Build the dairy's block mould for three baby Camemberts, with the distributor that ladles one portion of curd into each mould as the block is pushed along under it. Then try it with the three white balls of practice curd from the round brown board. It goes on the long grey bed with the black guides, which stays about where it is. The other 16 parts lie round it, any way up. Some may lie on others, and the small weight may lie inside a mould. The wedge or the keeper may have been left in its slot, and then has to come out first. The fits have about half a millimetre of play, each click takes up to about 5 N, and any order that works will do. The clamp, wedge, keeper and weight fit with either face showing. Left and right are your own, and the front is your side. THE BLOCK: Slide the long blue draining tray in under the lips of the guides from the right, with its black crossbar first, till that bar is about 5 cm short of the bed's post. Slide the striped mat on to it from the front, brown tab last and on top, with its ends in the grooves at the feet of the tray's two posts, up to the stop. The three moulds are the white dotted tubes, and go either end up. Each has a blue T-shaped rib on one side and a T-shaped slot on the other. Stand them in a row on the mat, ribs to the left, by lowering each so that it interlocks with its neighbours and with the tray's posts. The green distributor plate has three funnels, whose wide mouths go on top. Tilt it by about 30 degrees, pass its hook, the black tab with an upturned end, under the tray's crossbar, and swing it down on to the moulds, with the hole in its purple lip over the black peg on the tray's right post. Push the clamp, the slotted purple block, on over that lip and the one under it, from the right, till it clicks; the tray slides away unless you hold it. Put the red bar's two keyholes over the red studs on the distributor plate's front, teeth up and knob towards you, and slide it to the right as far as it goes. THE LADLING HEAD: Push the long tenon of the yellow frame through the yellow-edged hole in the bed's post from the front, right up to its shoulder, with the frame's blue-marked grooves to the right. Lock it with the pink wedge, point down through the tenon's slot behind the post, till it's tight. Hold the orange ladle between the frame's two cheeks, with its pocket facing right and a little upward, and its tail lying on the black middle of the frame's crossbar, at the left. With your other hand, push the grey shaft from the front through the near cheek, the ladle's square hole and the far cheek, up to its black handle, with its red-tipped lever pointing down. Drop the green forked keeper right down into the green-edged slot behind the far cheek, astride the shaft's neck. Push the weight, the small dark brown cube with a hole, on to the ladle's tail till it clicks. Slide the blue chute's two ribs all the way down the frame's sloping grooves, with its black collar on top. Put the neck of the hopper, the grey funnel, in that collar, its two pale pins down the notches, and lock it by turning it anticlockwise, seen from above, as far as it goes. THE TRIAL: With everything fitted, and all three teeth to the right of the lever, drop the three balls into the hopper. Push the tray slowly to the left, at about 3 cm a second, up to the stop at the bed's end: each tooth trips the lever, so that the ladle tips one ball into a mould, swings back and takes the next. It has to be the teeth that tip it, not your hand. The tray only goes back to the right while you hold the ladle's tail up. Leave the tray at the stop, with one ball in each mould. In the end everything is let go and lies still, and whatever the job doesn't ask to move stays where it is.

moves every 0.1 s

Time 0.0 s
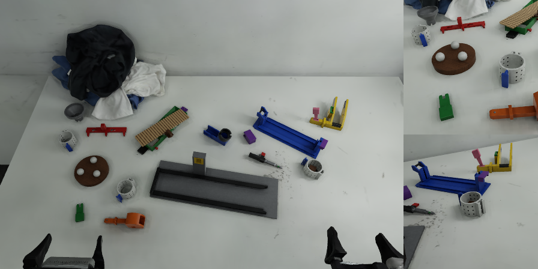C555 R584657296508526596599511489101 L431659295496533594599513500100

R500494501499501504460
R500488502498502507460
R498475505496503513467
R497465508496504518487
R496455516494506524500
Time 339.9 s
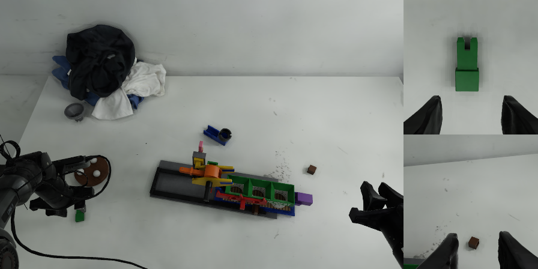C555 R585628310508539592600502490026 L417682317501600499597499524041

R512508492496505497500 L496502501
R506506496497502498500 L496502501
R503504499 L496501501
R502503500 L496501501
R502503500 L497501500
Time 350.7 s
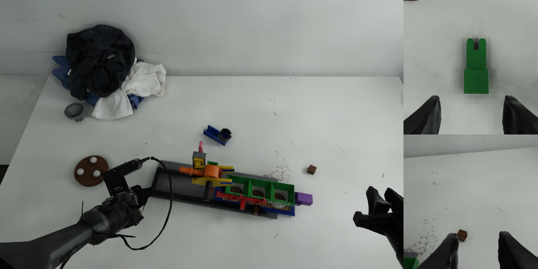C555 R587629308512542590599498488026 L447685327475586544588501547043

L497515509
L496516509
L497516510
L498512508
L499509506
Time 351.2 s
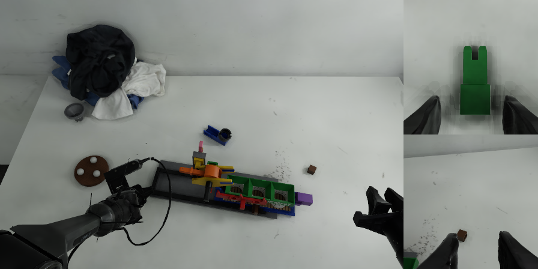C555 R587629308512542590599498488026 L446692331476586544588501547043

L499505504
L500502503
L501500502
hold
L501500501501500500467
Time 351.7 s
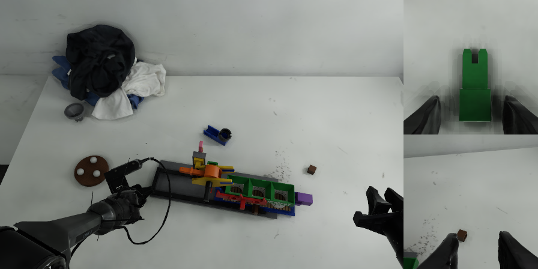C555 R587629308512542590599498488026 L446693331476586545588501547037

L501500501501500500467
L501500501500500500480
L501500500500500500490
L501500500500500500490
L501500500500500500490
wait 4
L499494500
L498488500500499501490
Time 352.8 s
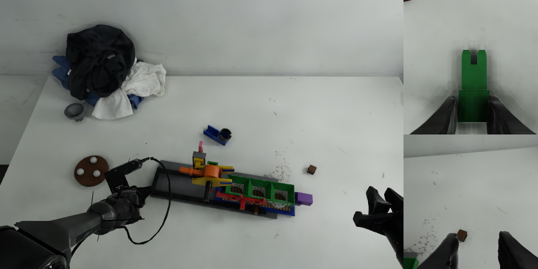C555 R587629308512542590599498488026 L446692331476586545588501547021

L498480500
L498472501501500501490
L502469503501507504490
L506469504500513506490
L510474506500521511490
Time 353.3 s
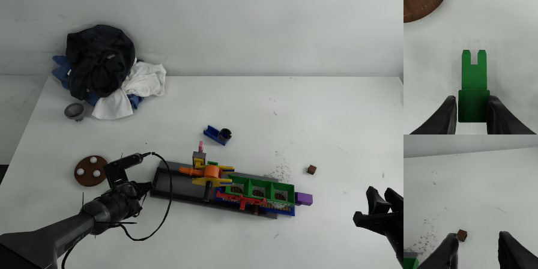C555 R587629308512542590599498488026 L446684332476586545592505540021

L514478508500526514490
L516480508500530516490
L516479509500531517490
L516477509501532518490
L516476508502532518490
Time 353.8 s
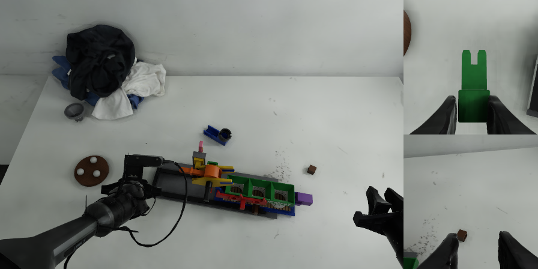C555 R587629308512542590599498488026 L452680334478583551597522505021

L516475507503532519490
L516473507503531519490
L516472507504531520490
L516471506504531520490
L516471505504530520490
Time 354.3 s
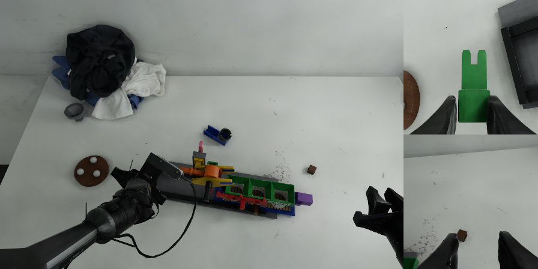C555 R587629308512542590599498488026 L459672336483577561579548462021

L516471505505530521490
L517471504505529521490
L517471504505529521490
L518472504506529522490
L518472504506528522490
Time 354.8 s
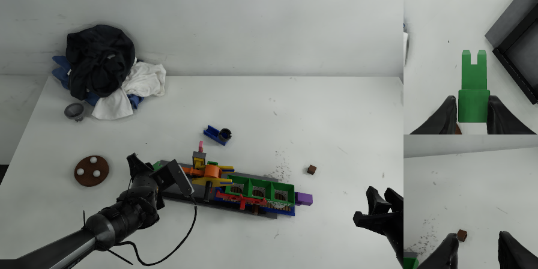C555 R587629308512542590599498488026 L466664337489571569542566438021

L519473504506528523490
L519473504506527523490
L519475503506527524490
L519476503507526524490
L519476503507526525490
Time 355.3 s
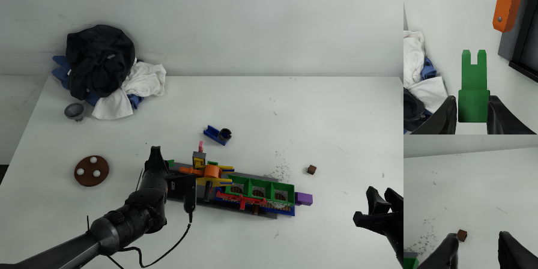C555 R587629308512542590599498488026 L473658339496566575494575434021

L519476503507525525490
L520476502507525525490
L520477502507525525490
L520478501508524526490
L520479501508524526490
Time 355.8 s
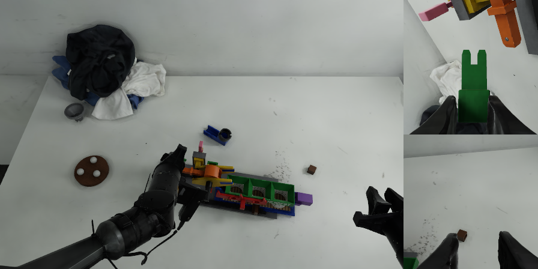C555 R587629308512542590599498488026 L482651339502560580448569450021

L521480501509523527490
L521481501509523527490
L522482500509522528490
L522483500509522528490
L523485500509522528490
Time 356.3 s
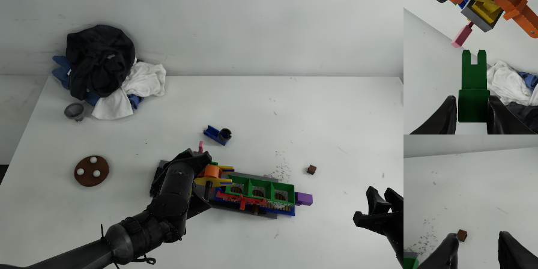C555 R587629308512542590599498488026 L490646339509554584414547478021

L523487501509521528490
L526491502508520529490
L527495503508520529490
L527500504507517526490
L525504505506515523490
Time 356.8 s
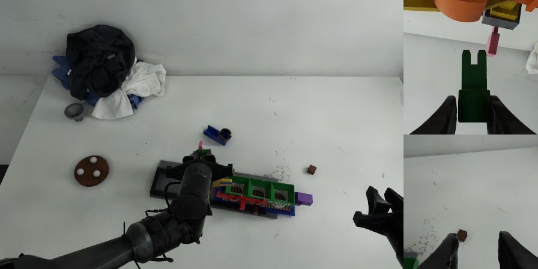C555 R587629308512542590599498488026 L501646340513552585401514507021

L522506505505511518490
L519508504505509515490
L512509503504506509490
L507509502503504505490
L503504501502502502490
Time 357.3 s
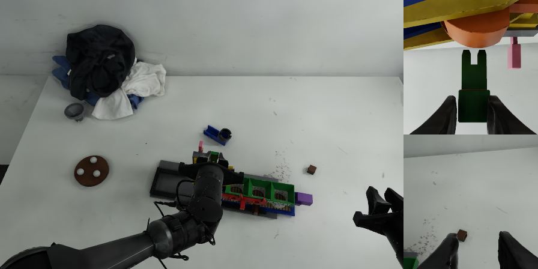C555 R587629308512542590599498488026 L507651342514551585401498517021

L502501500
L502499499
L502499499
L502499499
L502499499
L502499499
hold
